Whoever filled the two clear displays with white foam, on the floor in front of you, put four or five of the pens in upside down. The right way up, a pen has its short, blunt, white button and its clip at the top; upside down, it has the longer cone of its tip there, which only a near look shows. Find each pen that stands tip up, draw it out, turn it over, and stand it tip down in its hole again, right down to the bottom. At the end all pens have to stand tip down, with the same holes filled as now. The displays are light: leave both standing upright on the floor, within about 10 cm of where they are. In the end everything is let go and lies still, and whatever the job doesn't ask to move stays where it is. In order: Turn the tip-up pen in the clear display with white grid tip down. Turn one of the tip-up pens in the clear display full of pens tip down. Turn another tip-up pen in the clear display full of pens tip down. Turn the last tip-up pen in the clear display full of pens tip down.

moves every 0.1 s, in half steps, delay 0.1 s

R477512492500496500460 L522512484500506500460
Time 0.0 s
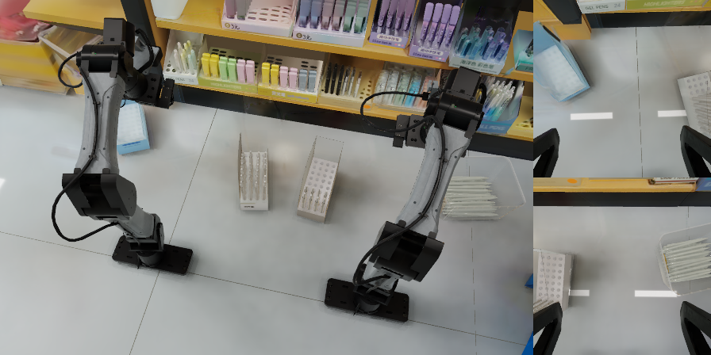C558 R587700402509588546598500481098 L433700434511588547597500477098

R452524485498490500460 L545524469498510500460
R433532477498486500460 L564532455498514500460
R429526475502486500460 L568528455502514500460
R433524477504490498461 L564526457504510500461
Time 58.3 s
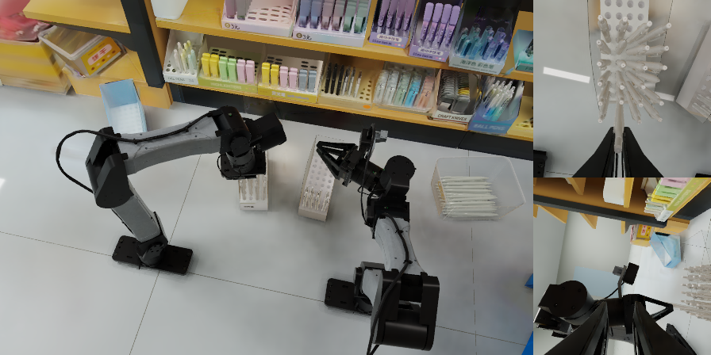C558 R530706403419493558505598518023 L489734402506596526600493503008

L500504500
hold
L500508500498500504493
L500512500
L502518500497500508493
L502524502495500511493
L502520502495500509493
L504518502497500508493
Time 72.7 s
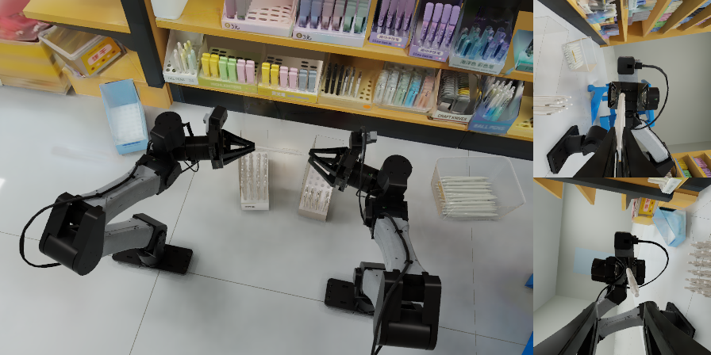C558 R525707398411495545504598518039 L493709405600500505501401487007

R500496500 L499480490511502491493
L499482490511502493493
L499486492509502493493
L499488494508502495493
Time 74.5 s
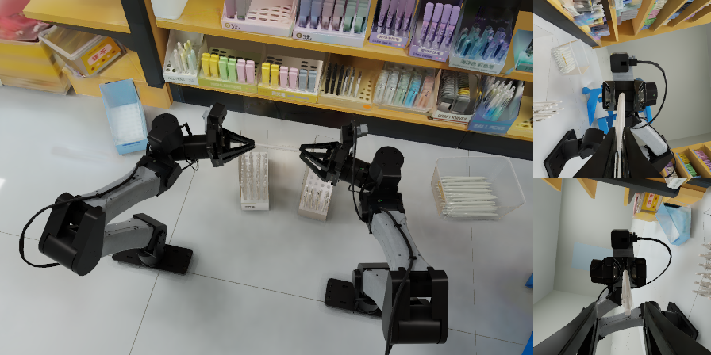C558 R519704399410496543505598520039 L493706404600495504496402481007

R483508512
R489508511
R495508511
R501506508498502500483
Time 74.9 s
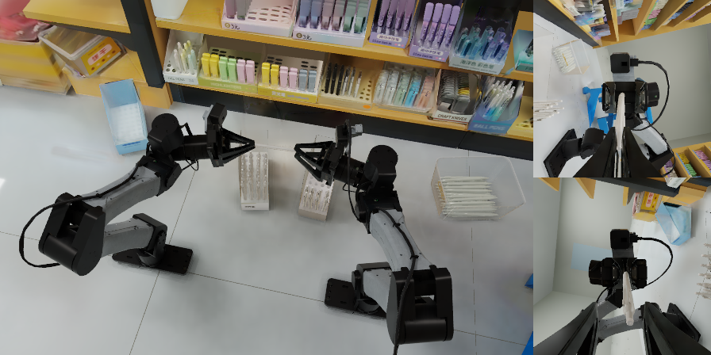C558 R517704399410497543506598520039 L493706404600495504496402481007

R501506506498500500483
R501506506498500500490
R500504504
hold
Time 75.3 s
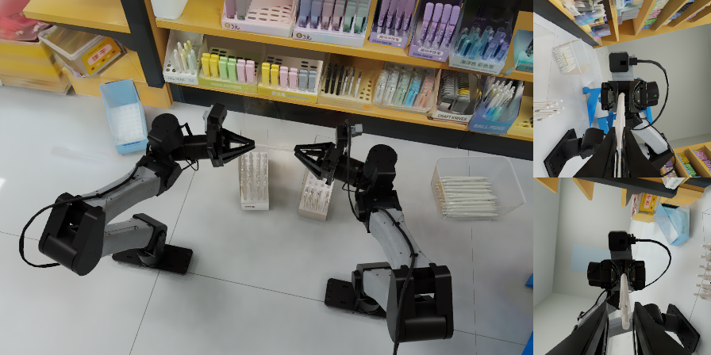C558 R517705400410497544506598519022 L493706404600496504496402482007

hold
R500500500500500500478
R500500500500500500478
R500498498500500500492
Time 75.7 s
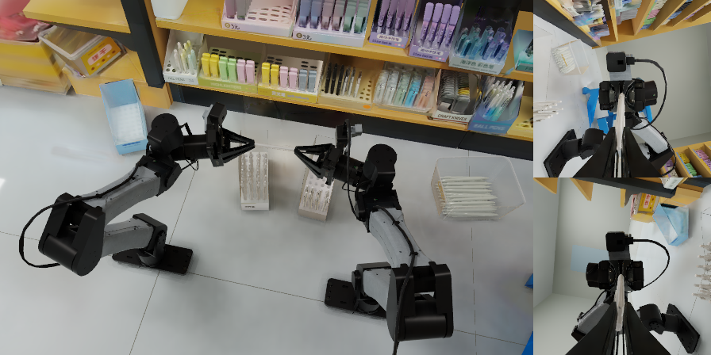C558 R517706400410498544506598518007 L493705404600495504496402481007

R500498498500500500493
R500498498500500500493
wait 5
L500502500498500500517
L500502500498500500517
L500502500500500500514
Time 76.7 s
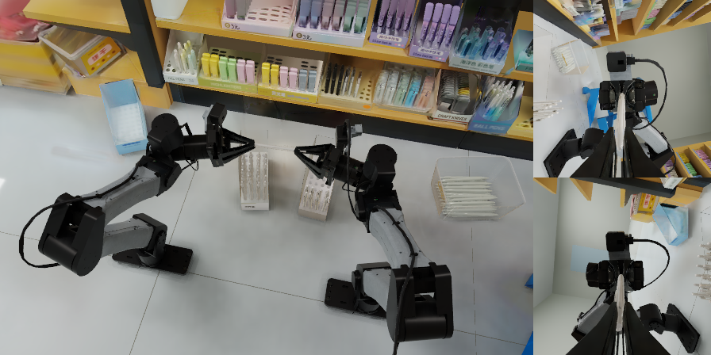C558 R517705400410498544506598518007 L493706404600495504496402481016

hold
hold
hold
L473496515502494498500
L447494530502488498500
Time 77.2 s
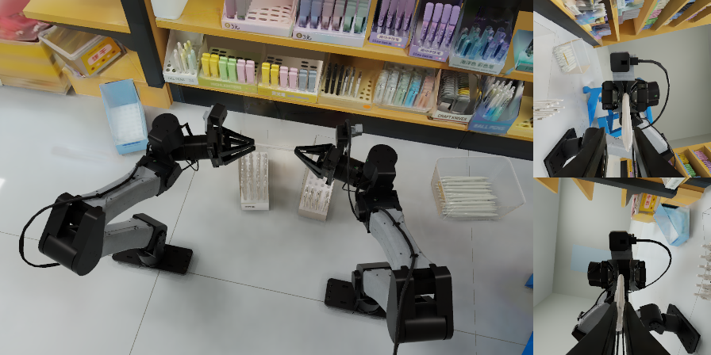C558 R517705400410497544506598519007 L493706404600496504497402482023

L445494530502488498500
R502498502495502488493 L457494534502480496500
R504492504489506475493 L468494545501472494500
R506488501486508463493 L464494564499460494500
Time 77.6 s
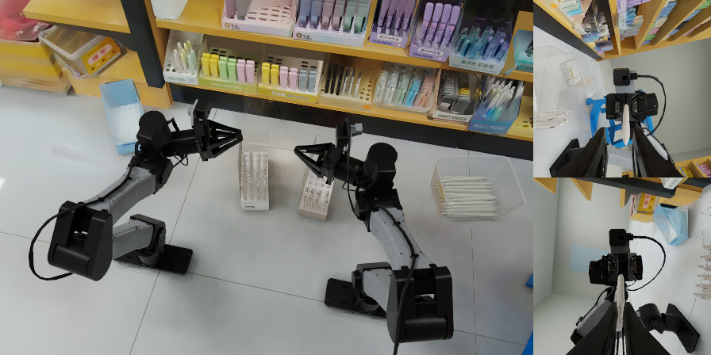C558 R517704401410499544508598518007 L486705411599495514498402482023

R506500499479510456493 L458490579499448492500
R502526498471512451493 L450488583499444492500
R500544496463512447493 L444488584501442492500
R498550498460512446493 L436490585501440492500
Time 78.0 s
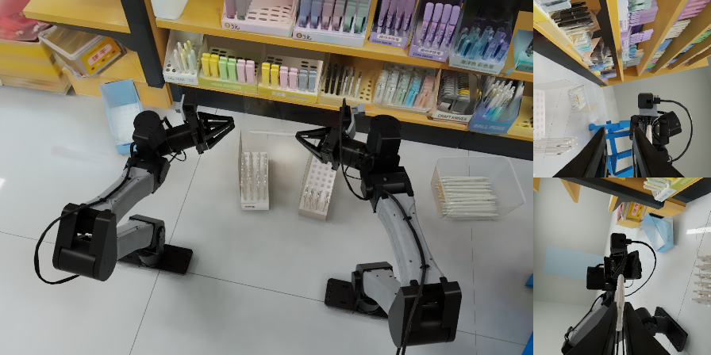C558 R517694402414516549527595516007 L480705421593493535499402482023

R502548498462514444493 L432490581501440492500
R500546498466514443493 L425490576501440492500
R502542498468514443493 L419490575501440492500
R500542500468514443493 L414490569501440492500
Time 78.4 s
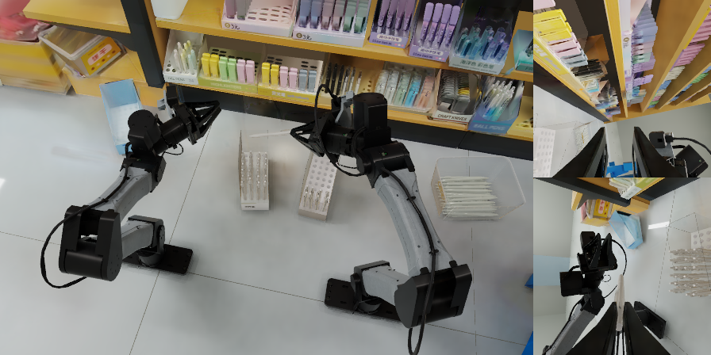C558 R515694404424542549549587503007 L471704433580491560502402483023

R500540500468516443493 L410492563501440492500
R500540500470516443493 L405492558501440492500
R500538500470518443493 L403492552501440494500
R510538497478516458493 L429494535501456494500
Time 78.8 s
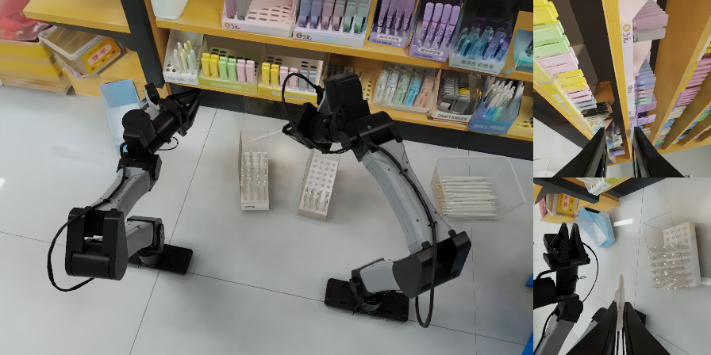C558 R510694406439564547569572492007 L458703443559489580504401484023

R510538497476516458493 L456496519502474496500
R508538497475518454493 L477496506502486498500
R490530505475516450493 L484496504502492498500
R486536505472516446493 L488498501502494500500
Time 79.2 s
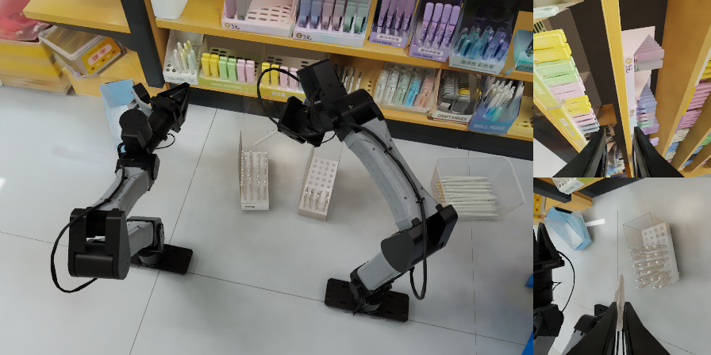C558 R507695408455577544581557484007 L453703446549489587505401485023

R496548498474520444493 L490496501502494500500
R501554494476522442493 L492498499
R517548484481520454493 L496498498
R522546484486518463493
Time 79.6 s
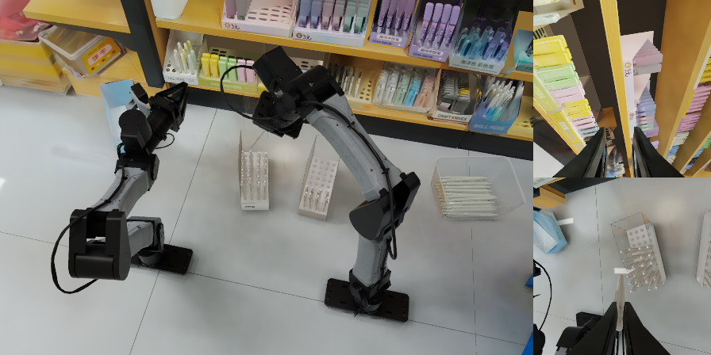C558 R500698410474588539590537477007 L451702446547488588505401484023

R528544483491518469493
R521540486493516473493
R511544489494512477493
R509546493494512477493
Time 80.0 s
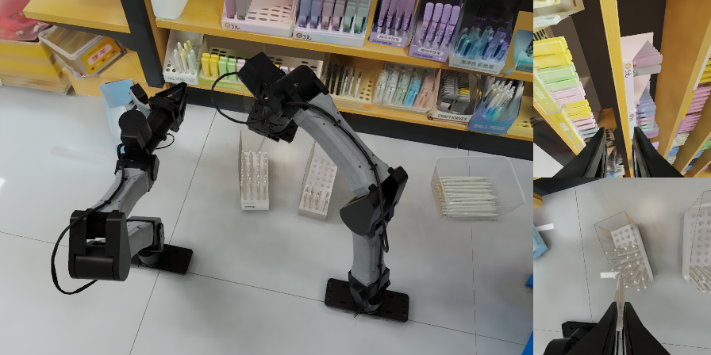C558 R501701409486591539592527471007 L451703446546488588505401484023

R512544495494510479493
R510542495494510479493
R510544495494510479493
R509538493494508481493
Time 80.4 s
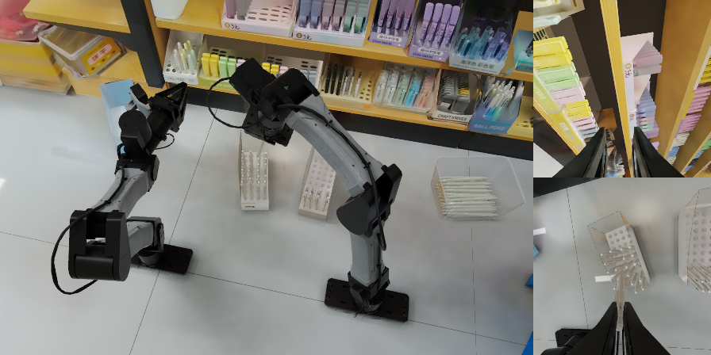C558 R500704409491591539592522468007 L451703446546488588505401484023

R513534493492506483493
R515528492492506485493
R517526492493506487493
R517526492493504487493
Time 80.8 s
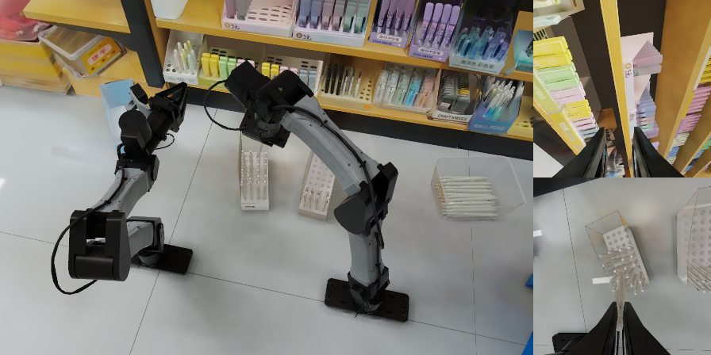C558 R500705409494592540592520467007 L451703446546488588505401484023

R515526492493504487493
R513522493493504489493
R509516493495502492493
R506508495
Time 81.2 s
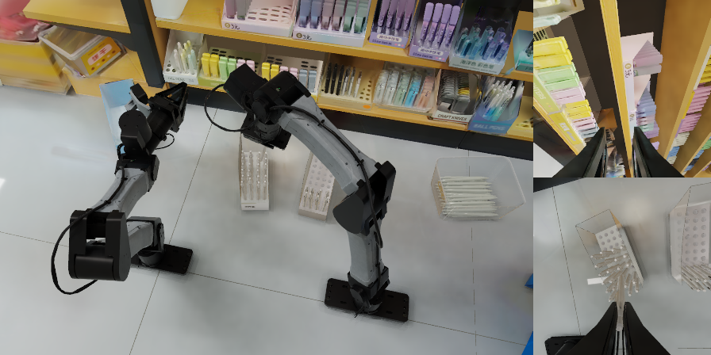C558 R501708409498593537592516465007 L451703446546488588505401484023

R502502496
hold
R498496500
R500496500
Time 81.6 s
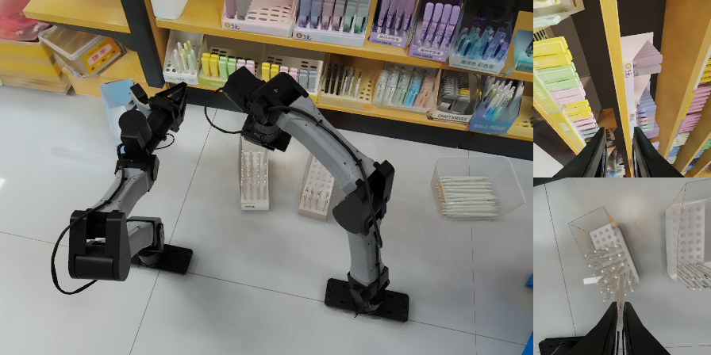C558 R502709408500593536593514465007 L451703446546488588505401484023

R500496500
hold
R500496500
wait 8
R502502504500500498493
R505506506
R501518510497500494493
R495528515493500493493
R490548519489500489493
R484570524484500483493
R485588526480500484493
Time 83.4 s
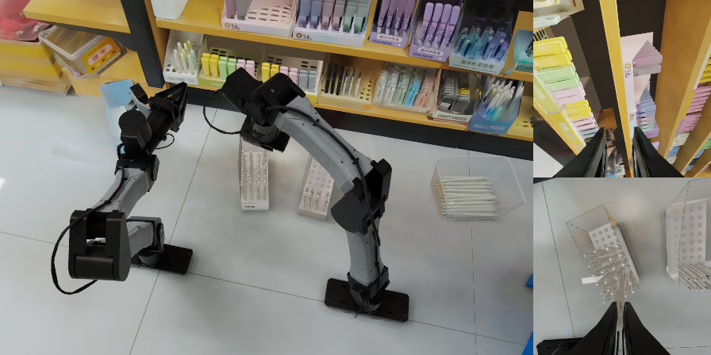C558 R501712409502594534593511465007 L451703446546488588505401484023

R486588523482500486493
R490580519485498487493
R491560513487498491493
R493554507491498495493
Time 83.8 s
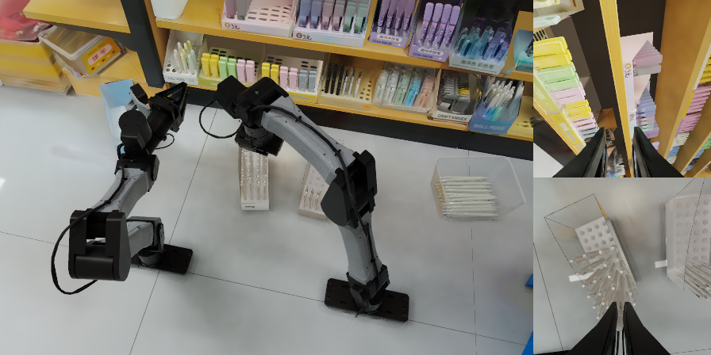C558 R499722412509596528593502464007 L451703446546488588505401484023

R498552502494498499493
R502550498496498500493
R502532500
R498510502505500510493
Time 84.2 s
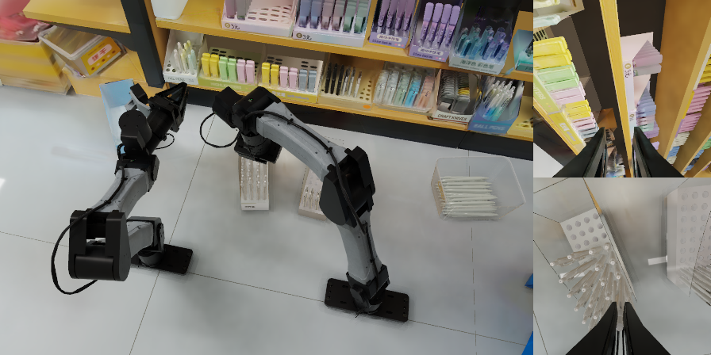C558 R499732412512596524593497464007 L451703446546488588505401484023

R498504502505500510493
R500508502505500508493
R500514500503500506493
R500514500
